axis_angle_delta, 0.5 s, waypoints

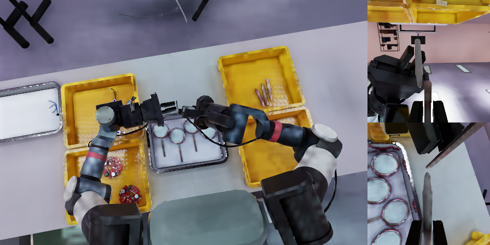R 368 -56 188, 49 42 -76, 87 -28 41, 10. L 382 24 235, 9 -99 -11, 100 9 0, 7. Camera 69 33 1168, 25 -4 -97, -17 -99 -1

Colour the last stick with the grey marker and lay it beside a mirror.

right position: 2.3 -11.8 -0.7; rotation: 0.06 0.66 -0.75 34.2; gripper: 0.0
left position: -2.0 -4.6 -1.0; rotation: 0.71 -0.69 -0.12 19.4; gripper: 0.0
